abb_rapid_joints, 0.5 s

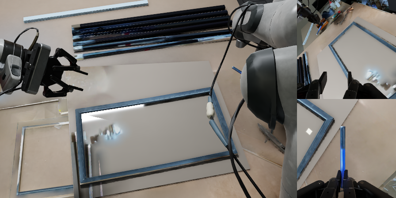R joints 11 27 -33 -112 20 127 -68, 556 -446 135, -8 6 -100, 57 -82 -9, 9. L joints -99 -52 95 -122 0 128 134, 553 131 279, -2 -79 -62, -71 45 -54, 44. Camera -8 44 986, 54 -11 -83, -19 -98 0
T_ROB_R: MoveAbsJ [11.3,26.8,-33.5,-111.6,19.9,127.0,-68.4], vmax, fine, tool0;
T_ROB_R: g_MoveTo 8.6;
T_ROB_L: MoveAbsJ [-98.9,-52.1,95.3,-122.1,-0.1,127.9,134.1], vmax, fine, tool0;
T_ROB_L: g_MoveTo 44.2;

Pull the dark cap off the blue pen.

T_ROB_R: MoveAbsJ [16.9,26.1,-30.0,-103.8,20.1,103.5,-53.8], vmax, fine, tool0;
T_ROB_R: g_MoveTo 0.0;
T_ROB_L: MoveAbsJ [-103.9,-52.9,98.5,-124.5,0.4,134.5,133.8], vmax, fine, tool0;
